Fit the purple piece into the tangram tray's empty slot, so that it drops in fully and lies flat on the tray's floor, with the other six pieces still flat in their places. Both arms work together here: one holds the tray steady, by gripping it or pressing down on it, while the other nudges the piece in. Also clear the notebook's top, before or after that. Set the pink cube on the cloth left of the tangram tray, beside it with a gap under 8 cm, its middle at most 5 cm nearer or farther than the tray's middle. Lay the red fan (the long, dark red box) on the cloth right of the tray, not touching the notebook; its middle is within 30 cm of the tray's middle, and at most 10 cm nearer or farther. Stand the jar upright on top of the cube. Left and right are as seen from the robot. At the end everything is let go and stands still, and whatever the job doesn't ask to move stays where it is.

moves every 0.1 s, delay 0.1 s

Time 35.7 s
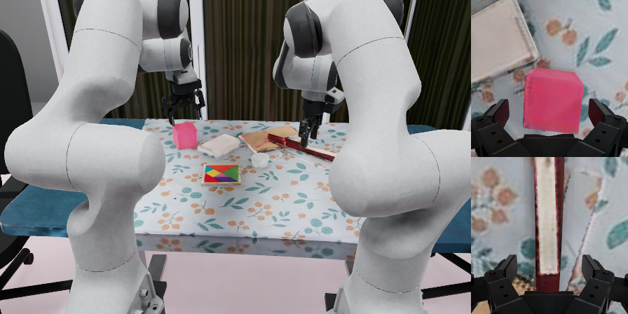C529 R560651552497600502444500417070e550534446 L456641569504600501409505458085e449530457

R506483496498503495500 L495488502499502506500
R507483496498503496500 L495484500499501505500
R507484495498503496500 L494483499499501505500
R507484495498503496500 L494484498499501505500
R507484495498503496500 L494484497499501505500
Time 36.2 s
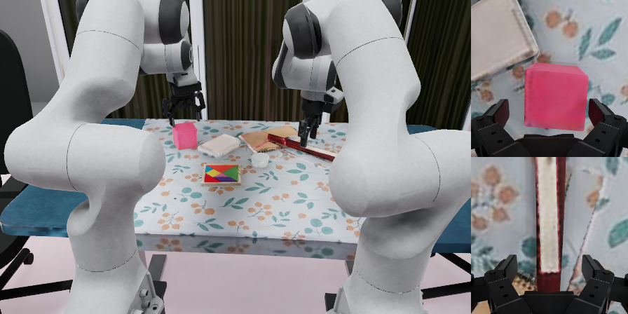C529 R560651552497600502445500417070e549534446 L456642570504600501409504460085e449533459

R507484495498503496500 L494485497499501505500
R507484495498503496500 L494485497499501505500
R505485495498503497500 L494485497499501505500
R502487496498502498500 L494485497499501505500
R500490496 L494485497499501505500
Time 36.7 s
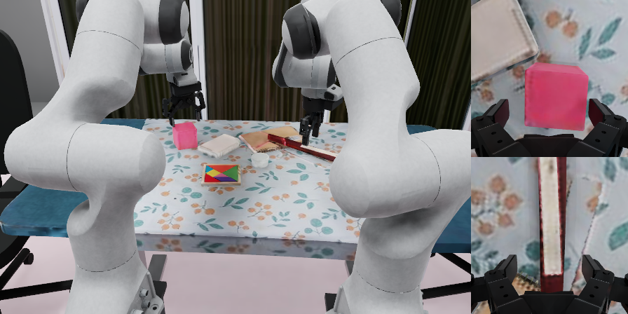C529 R562649552500600501443501418070e549534446 L456642570504600501408504460085e449532459

R500493496 L495485497499500505500
R500495496 L497487497499499503500
R500496496 L499490496
R500496496 L499494496
R500496496 L499496496
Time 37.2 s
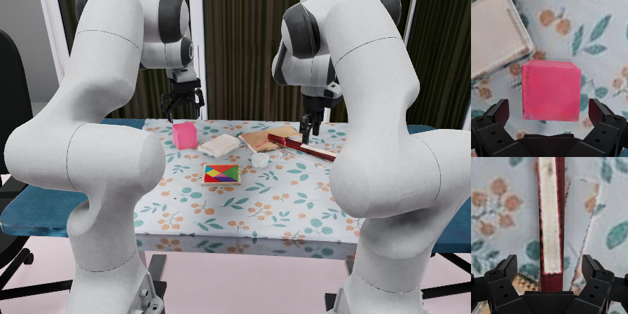C529 R562647552501600500443500418070e548534446 L455639570501600501408501462085e449532458

R500497497 L499497496
R500499497 L499497496
R500499497 L499497496
R500500496 L500497496
R500500497 L500497497
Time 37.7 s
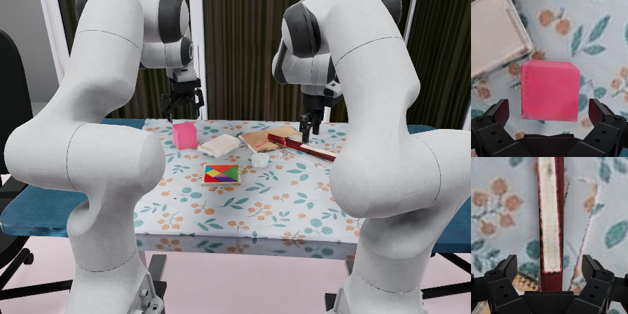C529 R562647552501600500442500418070e549533446 L455639570500600500408500461085e449532458

R500500497 L501497497
R500500497 L500498497
R500500497 L500500497
R500500497 L500501497
R500500497 L500501497
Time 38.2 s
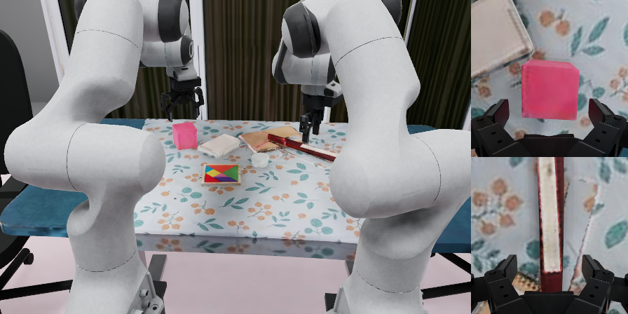C529 R562647552501600500442500418070e549533446 L455638570500600500408500460085e449531458

R500500497 L500501497
R500500497 L500501497
R500499497 L500501497
L500500498
hold
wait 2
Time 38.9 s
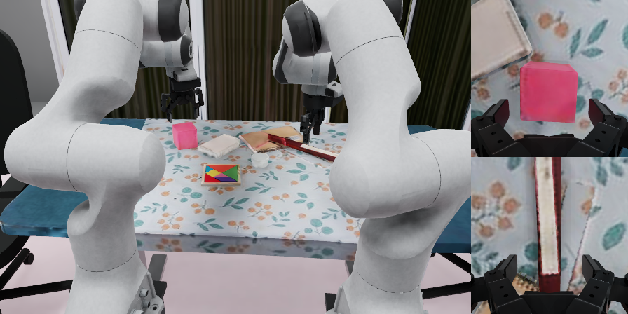C529 R562646551501600499442500418070e549532445 L455638569500600500408500460085e449531458

R499501501
R499501501
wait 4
R500508503 L501507502500501500500
R499515504501499500500 L502514503500503500500
R499522504 L502521504500504500500
R500527504501498500500 L502526505501504500500
R501526505 L500525507501504500500
R502525506 L499525507501504500500
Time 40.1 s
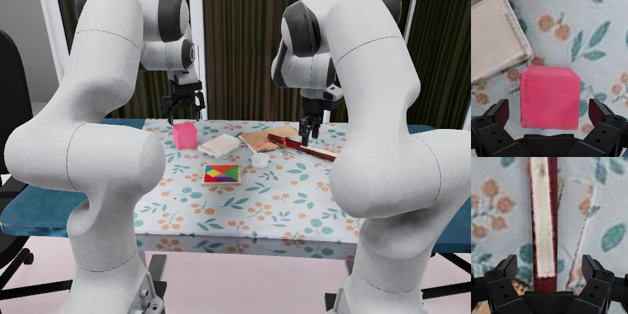C529 R561651550501600499443500418070e548533446 L456642568499600500408499461085e450532458

R503521507 L498522507500504500500
R503519507 L498520506500504500500
R503516507 L499517507500504500500
R502513507 L499516507501503499500
R502511507 L499516507501503499500
